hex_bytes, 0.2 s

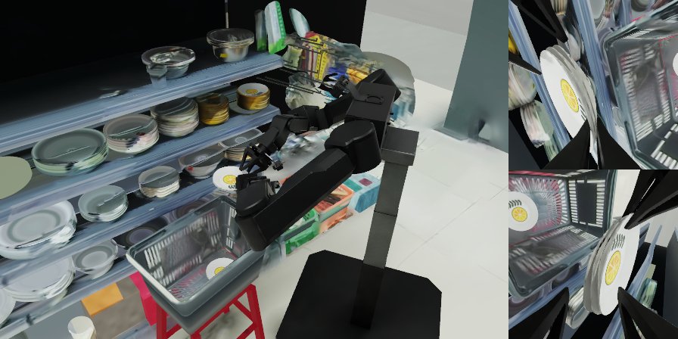R -32 878 1272, -67 56 -49, -38 -82 -42, 50. L -54 882 1169, -46 54 70, 14 83 -55, 6. Camera 844, 0 56 83, 100 0 0

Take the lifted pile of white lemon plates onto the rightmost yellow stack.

8017FA80A8008008007F9800800800800800800FFF
